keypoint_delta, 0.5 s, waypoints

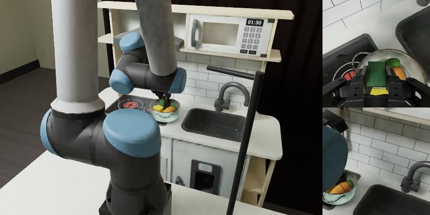R 14 453 870, 37 87 32, 64 1 -76, 25. Camera 520, 0 49 87, 100 -1 0

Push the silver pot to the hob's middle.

R500502501493502506507501489
